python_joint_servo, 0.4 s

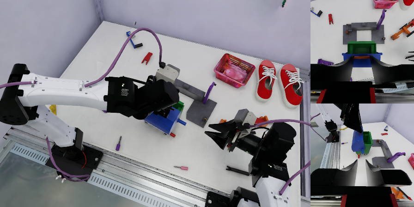R joints -1 41 17 6 -75 -18, 184 -146 172, 25 96 -9, 97 -25 2, 26. L joints -66 80 67 -39 -42 -37, 224 37 195, 80 -16 -58, -22 -98 -4, 54. Camera -153 -67 800, 50 17 -85, 33 -94 1
right.servo_j([-0.016, 0.723, 0.302, 0.106, -1.308, -0.322])
right.gripper.move(0.026)
left.servo_j([-1.153, 1.390, 1.170, -0.678, -0.736, -0.652])
left.gripper.move(0.054)

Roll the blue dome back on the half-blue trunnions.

left.servo_j([-1.162, 1.391, 1.186, -0.685, -0.720, -0.678])
left.gripper.move(0.012)
